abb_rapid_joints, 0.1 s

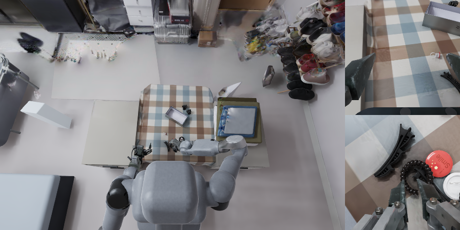R joints -8 57 -84 94 71 -29 22, 314 -19 44, 17 30 -94, 87 -48 0, 18. L joints 111 -73 -27 -124 -9 13 -1, 311 201 230, 82 -15 -55, -17 -99 1, 88. Camera 63 1 1528, 34 0 -94, 3 -100 1
T_ROB_R: MoveAbsJ [-7.9,57.1,-83.9,93.5,71.3,-28.7,21.5], vmax, fine, tool0;
T_ROB_R: g_MoveTo 17.5;
T_ROB_L: MoveAbsJ [111.0,-72.6,-27.4,-124.0,-9.0,13.1,-1.2], vmax, fine, tool0;
T_ROB_L: g_MoveTo 88.2;

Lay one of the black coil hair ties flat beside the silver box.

T_ROB_R: MoveAbsJ [-6.7,59.9,-85.9,91.4,70.6,-30.6,19.3], vmax, fine, tool0;
T_ROB_R: g_MoveTo 18.0;
